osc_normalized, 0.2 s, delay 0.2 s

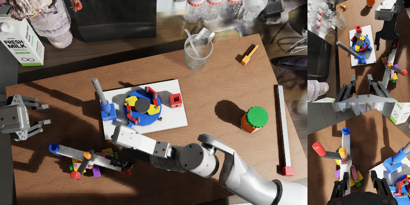R 352 84 189, 40 72 -56, 88 -47 2, 47. L 415 199 371, 17 -69 -70, -95 7 -30, 24. Camera 169 19 1042, 31 -7 -95, -23 -97 0

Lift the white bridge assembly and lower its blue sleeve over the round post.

[0.035, 0.043, -0.050, 0.011, -0.017, -0.016, -0.32, 0.011, 0.079, 0.041, -0.246, 0.127, 0.165, 0.31]
